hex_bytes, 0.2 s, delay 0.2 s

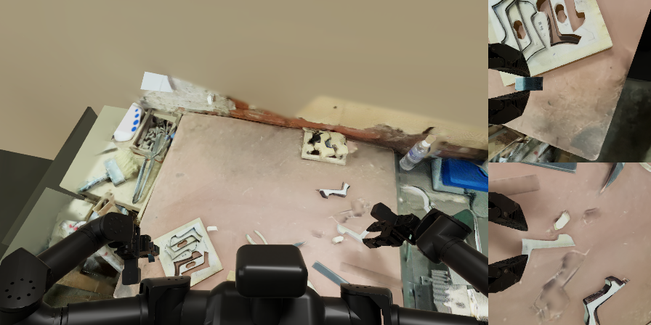R 454 1103 303, -28 94 18, 55 1 83, 39. L -367 1105 236, 0 100 1, -99 0 -14, 23. Camera 1176, -1 87 50, 100 1 0

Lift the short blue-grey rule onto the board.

80080080080080080094983E7BE7FF7FB7FE71AFFF
